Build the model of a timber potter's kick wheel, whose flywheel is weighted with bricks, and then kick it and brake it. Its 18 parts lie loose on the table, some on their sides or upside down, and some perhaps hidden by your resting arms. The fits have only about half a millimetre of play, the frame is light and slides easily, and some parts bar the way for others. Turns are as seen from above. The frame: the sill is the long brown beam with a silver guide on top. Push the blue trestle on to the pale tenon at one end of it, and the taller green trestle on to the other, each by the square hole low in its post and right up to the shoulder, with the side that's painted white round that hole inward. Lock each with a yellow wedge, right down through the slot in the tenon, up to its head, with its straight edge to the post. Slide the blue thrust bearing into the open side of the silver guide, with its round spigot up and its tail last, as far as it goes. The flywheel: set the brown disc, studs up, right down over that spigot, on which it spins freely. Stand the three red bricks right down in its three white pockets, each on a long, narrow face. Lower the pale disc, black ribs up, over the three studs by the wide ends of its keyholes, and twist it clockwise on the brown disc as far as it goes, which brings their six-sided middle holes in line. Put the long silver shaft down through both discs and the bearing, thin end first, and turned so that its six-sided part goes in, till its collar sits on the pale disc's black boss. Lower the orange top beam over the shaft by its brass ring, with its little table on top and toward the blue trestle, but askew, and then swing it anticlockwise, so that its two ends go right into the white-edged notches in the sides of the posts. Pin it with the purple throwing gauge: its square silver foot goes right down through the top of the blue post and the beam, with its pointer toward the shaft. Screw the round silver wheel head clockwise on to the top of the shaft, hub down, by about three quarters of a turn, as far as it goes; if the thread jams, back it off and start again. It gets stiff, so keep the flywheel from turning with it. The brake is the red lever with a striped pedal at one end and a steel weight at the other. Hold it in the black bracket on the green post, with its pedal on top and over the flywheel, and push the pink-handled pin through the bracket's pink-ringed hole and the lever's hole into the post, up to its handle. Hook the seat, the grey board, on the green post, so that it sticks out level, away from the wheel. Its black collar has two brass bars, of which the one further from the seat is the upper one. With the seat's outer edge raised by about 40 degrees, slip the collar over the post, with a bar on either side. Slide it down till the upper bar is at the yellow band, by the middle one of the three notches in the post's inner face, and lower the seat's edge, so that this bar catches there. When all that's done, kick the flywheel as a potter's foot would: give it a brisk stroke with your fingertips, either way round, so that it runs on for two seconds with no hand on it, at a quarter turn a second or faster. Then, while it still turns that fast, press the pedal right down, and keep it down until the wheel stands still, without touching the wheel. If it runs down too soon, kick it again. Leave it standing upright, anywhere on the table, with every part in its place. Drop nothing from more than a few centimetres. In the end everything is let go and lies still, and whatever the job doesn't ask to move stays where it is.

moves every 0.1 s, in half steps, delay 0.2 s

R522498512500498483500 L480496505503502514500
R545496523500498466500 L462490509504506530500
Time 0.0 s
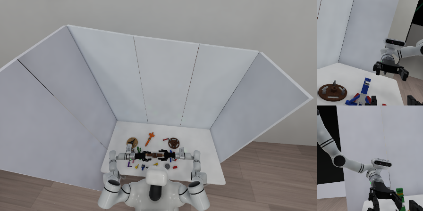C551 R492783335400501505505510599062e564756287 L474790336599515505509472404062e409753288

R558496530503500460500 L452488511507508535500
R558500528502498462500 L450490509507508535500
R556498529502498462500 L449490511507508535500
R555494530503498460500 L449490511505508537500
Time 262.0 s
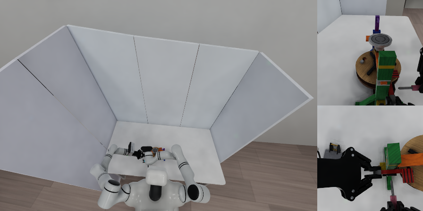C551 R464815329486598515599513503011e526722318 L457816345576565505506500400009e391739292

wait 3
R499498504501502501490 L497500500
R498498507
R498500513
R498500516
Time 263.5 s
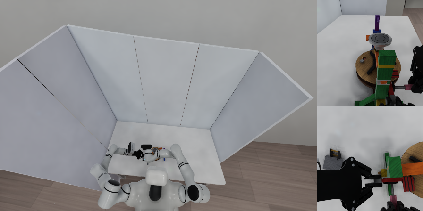C551 R463815332486598515599514502011e525719319 L456816345576565505506500400009e391739292

hold
hold
R498500510
R498500516
R498500510
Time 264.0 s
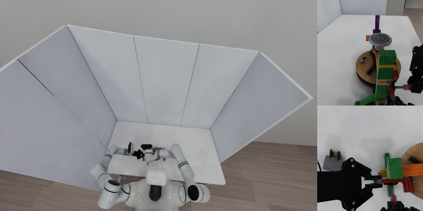C551 R463815334486598515599514503011e525719319 L456816345576565505506500400009e391739292

R500500508
R498500510
R498500510
R498500513e493488501
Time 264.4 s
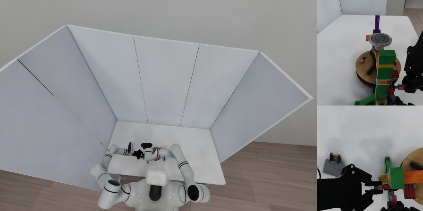C551 R463815336486598515599514503011e525719319 L456816345576565505506500400009e391739292

R498500513e493486501
R498498510
R500498503
hold
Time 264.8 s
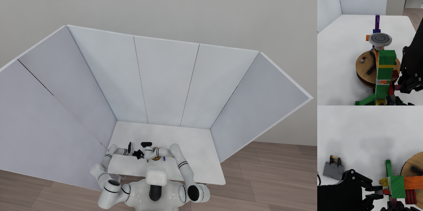C551 R463815338486598515599514502011e524717319 L456816345576565505506500400009e391739292

R500500503
R500500503
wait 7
R500500503500500500514 L500500500500500500514
R500500503500500500506 L500500500500500500509
L500500500500500500507
R500500492
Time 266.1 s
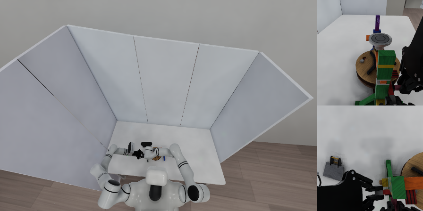C551 R462815339486598516599514503016e524717319 L456816345576565505506500400014e391739292

R502500493
R501500496
hold
R500472492 L479482498
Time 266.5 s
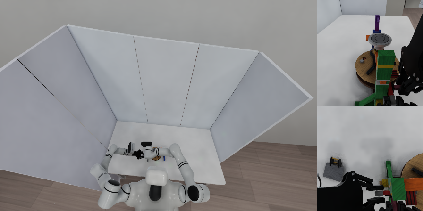C551 R462815338486598515599514503017e524716319 L456816345576565505506500400017e390739292

R500444483 L458464497
R523464483501500516500 L452472502496484507526
R550496485501502530500 L460488505493470513526
R571514487500504534500 L459500507494466514517
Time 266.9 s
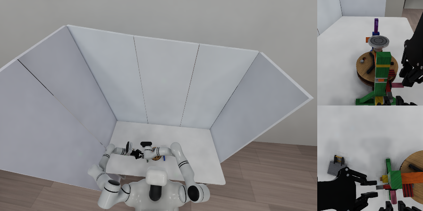C551 R462808334480597515598519503017e532715321 L451811345575566507511498401027e386736289

R567512488500504537500 L456502509494464514500
R567512482500504537500 L453504512496464513500
R567512482500506537500 L450504512497466511500
R565514481500504537500e641542410 L449508511496464510500
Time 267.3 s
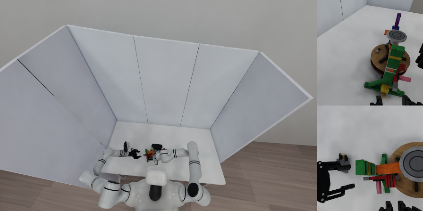C551 R475810331456588515590544502017e561720318 L443810347565572522537495407043e379733279

R568514481500504537500e623526403 L450510512497464508500
R543508486497506520500 L452514514497464508500
R520504497496508504500 L450514515498464507500
R497496500 L453516515501464507500
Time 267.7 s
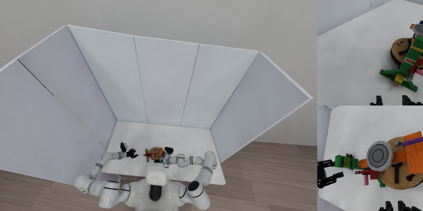C551 R487813327438577516578562500017e583725305 L434812350553577536561494421043e375731272

L453518515500464506500
L460520516503466506500e513524468
L464520518504464504500e523540464
L474524514504464501500
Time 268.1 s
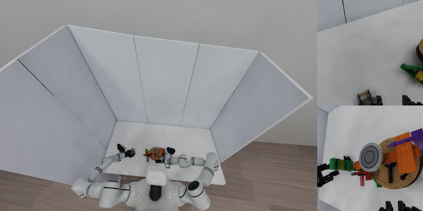C551 R487812327438577517578563500017e585726303 L423816354538579548581497441043e376732266

L479522512504468501500
Re503510492 L489516508503480500500
Re503510492 L497514508501488499500
R497500497 L498516510501488499500
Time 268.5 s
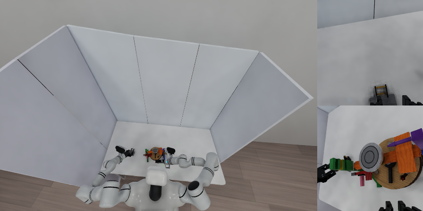C551 R487812328438577517578563500017e585726303 L419820356526578557592499460043e382740260

L498516507501490499500
L498514507500492500500
L497512508501492501500
L498512507503492500500
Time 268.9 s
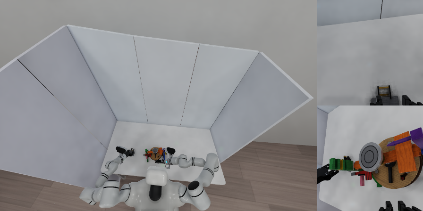C551 R487812327438577516578563499017e586727302 L418823358522577560594499466043e386744259

L498512507501492499500
L497508503
hold
hold
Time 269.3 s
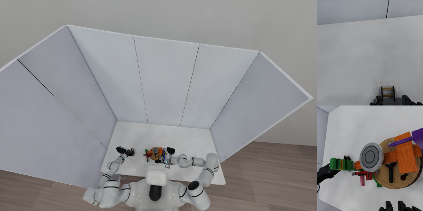C551 R486812327438577517578563500017e585727302 L418825359519577561596500470043e389747259

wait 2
L503514511
L505524520
L510522521
L511516517
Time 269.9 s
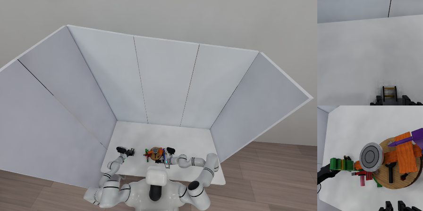C551 R486812327438577517578563500017e585727302 L418827361519577561596500471043e390748260

L508510509
L507508507
L503510509
L506510509
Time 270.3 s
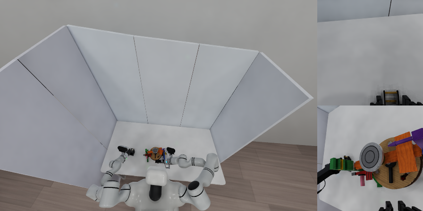C551 R486812327438577517578563500017e585727302 L419830363519577561596500471043e391749263

L507510510
L507510510
L504506507
L504504504500500500491
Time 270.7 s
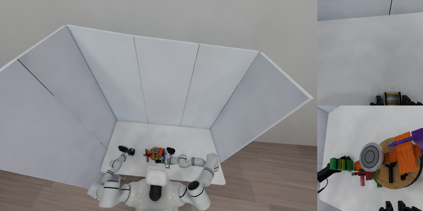C551 R486812327438577517578563500017e585727302 L419832365519577562596500471043e392750265

L504502501500500500491
L503500500500500500460
L500500500500500500464
L500500500500500500471
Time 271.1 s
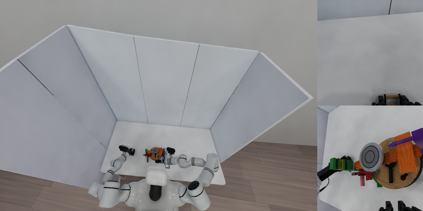C551 R486812327438577517578563500017e586727302 L420833366519577562596500471033e393750266

L500500500500500500471
L500500500500500500471
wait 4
L503466500497504503490
L506432497496506507490
L508420500494516517490
L514432492488522525490
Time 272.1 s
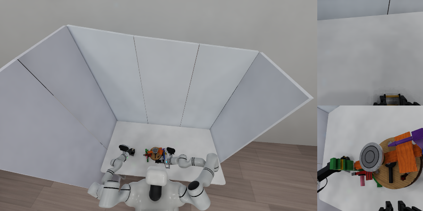C551 R486812327438577517578563500017e586727302 L421826366519578560595500470030e391749268

L523432492487524527490e486478561
L528434492486526525490
L533436491484526524490
L537436489486528522490
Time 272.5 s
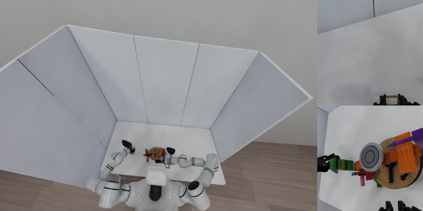C551 R486812327438577517578563500017e586727302 L425814363514585550589511455030e388745276

L541440488486528522490
L543444486484528521490
L547446488484530518490
L545450486484530518490
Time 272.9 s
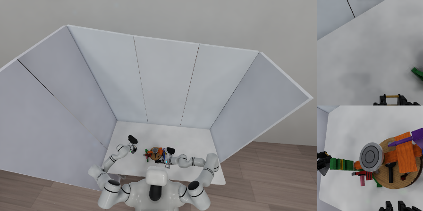C551 R486812327438577517578563500017e586727302 L435801360508593536574518435030e391736296

L545452486483528520490e557462576
L548456486481530518490e566462570
L553462482481530512490
L550466482481530512490
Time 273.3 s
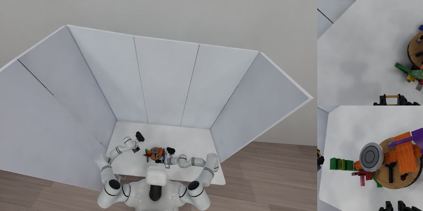C551 R486812327438577517578563500017e586727302 L444791357501598522556517419030e401727312

L547472485481530512490
L547474485480530511490
L541480485479528510490
L537486486479528510490
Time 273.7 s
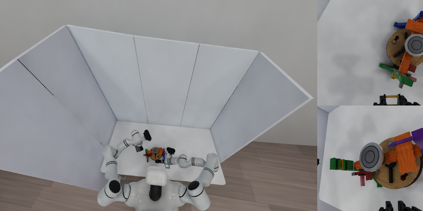C551 R486812327438577517578563500017e586727302 L452786354497599510538510408030e412720320

L523492492489516506490
L520496492487518504490
L519500490482524507490e545466512
L518498493487514504490e535470508
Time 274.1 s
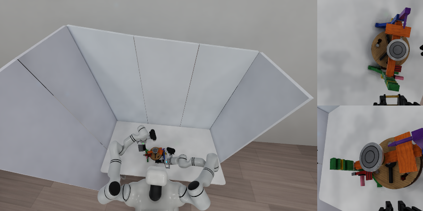C551 R486812327438577517578563500017e586727302 L458784351492600497519498402030e424713325

L513504499496508501490
L504512499496506501490
L504514499496506501490
L503512500496506501490
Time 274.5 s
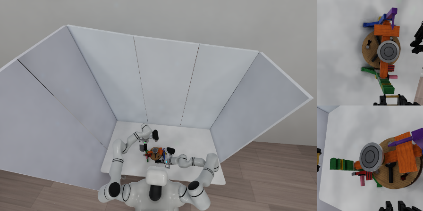C551 R486812327438577517578563500017e586727302 L461785350489599491511492401030e430710326

L504512499496506501490
L506512500496506501490
L503508500
hold
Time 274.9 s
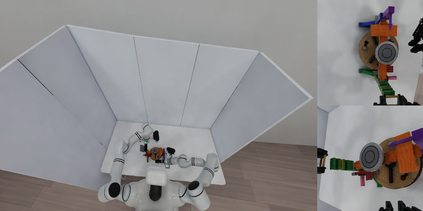C551 R486812327438577517578563500017e586727302 L462787350488598488506488401030e432710326

hold
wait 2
L499506501
L499510501
L500512500499500499490
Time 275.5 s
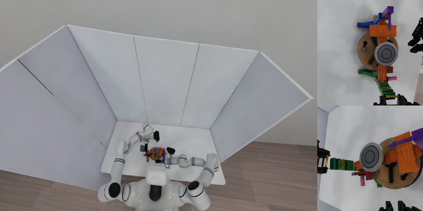C551 R486812327438577517578563500017e586727302 L462788350487598488506489401030e433711326

L497512500
L497508497
L500504494
L501504496506500500490
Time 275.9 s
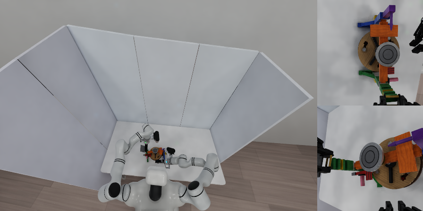C551 R486812327438577517578563500017e586727302 L461790350488598487506488401030e432712325

L500506497511500500490
L497508500513500502490
L499508501513500502490
L500510500508500500490
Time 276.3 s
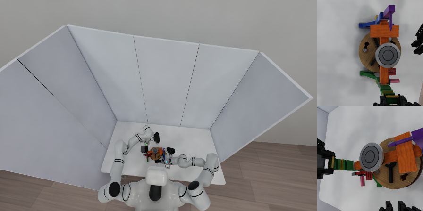C551 R486812327438577517578563500017e586727302 L462791349487599494506495400030e430714325

L499512501506500500490
L497510500
L500506500
hold
